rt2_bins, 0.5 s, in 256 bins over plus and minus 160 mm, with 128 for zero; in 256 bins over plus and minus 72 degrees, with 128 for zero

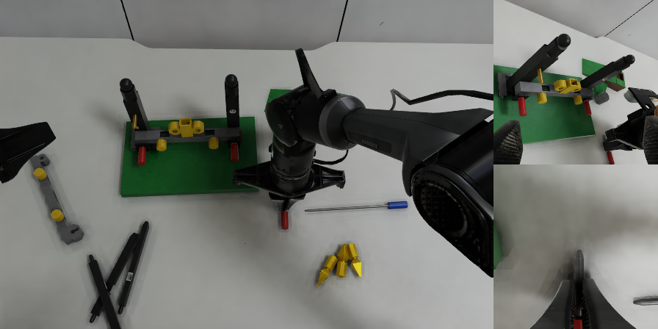R 305 -73 15, -10 1 -100, -1 -100 -1, 4. L 275 237 251, 72 -55 -44, -16 -73 66, 69. Camera 11 -14 700, 47 0 -89, 1 -100 0

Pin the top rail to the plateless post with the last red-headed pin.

0 127 128 128 128 128 128 255 128 128 128 128 128 128 77
